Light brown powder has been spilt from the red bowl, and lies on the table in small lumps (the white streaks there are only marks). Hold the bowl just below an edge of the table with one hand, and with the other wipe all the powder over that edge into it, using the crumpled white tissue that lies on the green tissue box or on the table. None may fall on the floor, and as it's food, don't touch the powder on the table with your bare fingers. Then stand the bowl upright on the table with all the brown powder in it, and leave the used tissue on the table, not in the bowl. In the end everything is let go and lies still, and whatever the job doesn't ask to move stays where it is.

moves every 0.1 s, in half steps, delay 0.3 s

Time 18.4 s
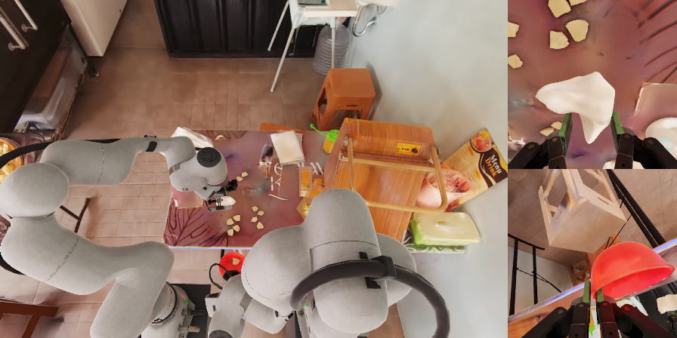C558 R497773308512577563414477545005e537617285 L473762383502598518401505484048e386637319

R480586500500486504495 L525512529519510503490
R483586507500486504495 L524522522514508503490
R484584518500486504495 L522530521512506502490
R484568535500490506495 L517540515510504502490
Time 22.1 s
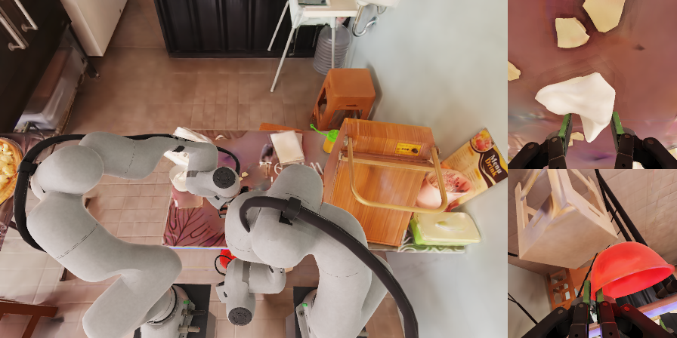C558 R496794323500577563408476531005e521632307 L482775388502595531400504493048e395643333

L487494432498500501490
L483490433
L481490434
L478488438500498504490
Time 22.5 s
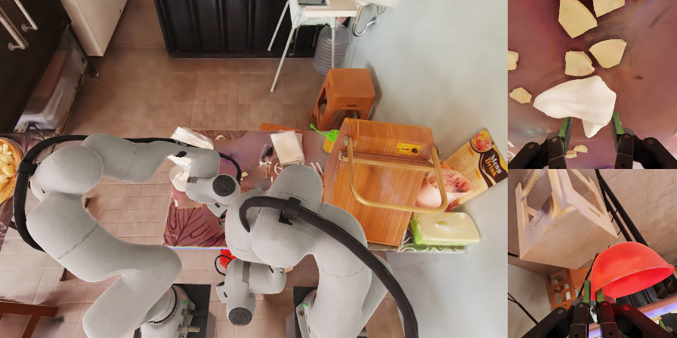C558 R496794323501578563408476531005e521632307 L484777379504596529400506494048e394643332

L478488438500498506490
L476488438503500507490
L476488438503500507490
L475488439503500507490
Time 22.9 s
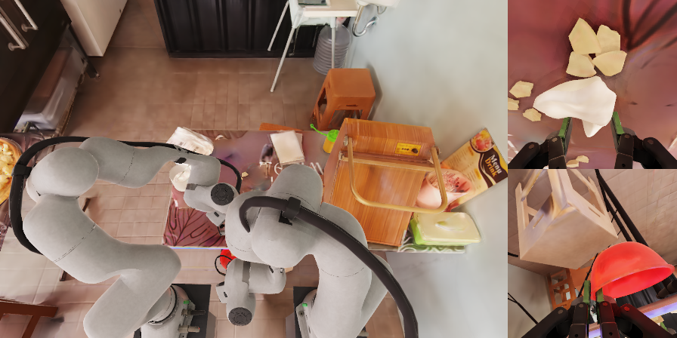C558 R496794323501578563408476531005e521632307 L484777370505596526400507493048e393642331

L474488442503500507490
L473488446506500508490
L473490451506500508490
L472490464506500508490
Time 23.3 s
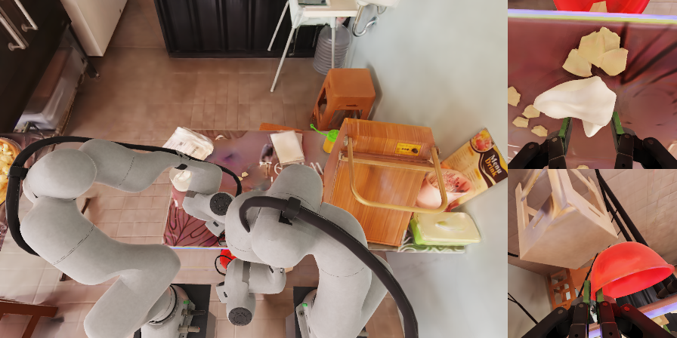C558 R496794323501578563408476531005e521632307 L485777360506597524401508493048e393640329

L473490472506500508490
L474490478506500508490
L473492481506500508490
L473492483506500508490e519464473
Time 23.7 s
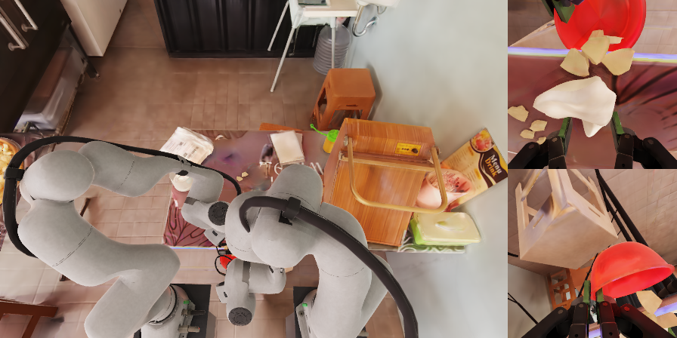C558 R496794323501578563408476531005e521632307 L484777352506597524401508493048e393638327

L474492485506500508490e522464474
L475492487506500508490
L477492486506500508490
L478492488505500507490
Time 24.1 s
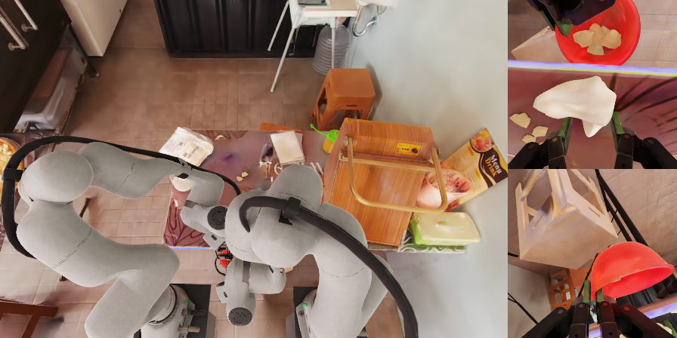C558 R496794323501578563408476531005e521632307 L484777348506597523401508493048e393638326

L478492494505500507490
L478492498505500507490
L477492503505500507490
L477492503505500507490
